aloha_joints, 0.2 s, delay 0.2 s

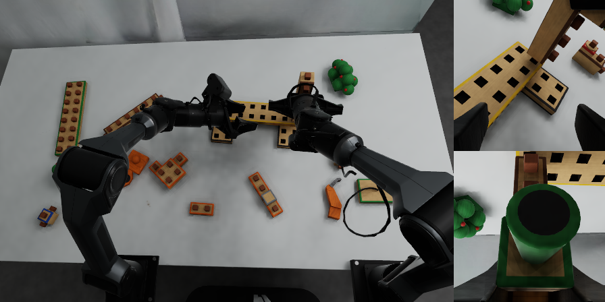R joints 36 101 -65 -56 34 -99, 413 -126 162, 70 -7 -71, 10 100 0, 31. L joints -17 117 -68 -84 47 101, 395 15 112, 18 -83 -52, -85 -40 35, 70. Camera -2 -2 869, 37 8 -93, 2 -100 -8
[-0.290, 2.049, -1.194, -1.461, 0.814, 1.764, 0.71, 0.628, 1.765, -1.135, -0.982, 0.599, -1.727, 0.31]

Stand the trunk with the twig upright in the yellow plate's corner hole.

[-0.290, 2.049, -1.194, -1.461, 0.814, 1.764, 0.70, 0.631, 1.769, -1.109, -1.015, 0.592, -1.682, 0.00]
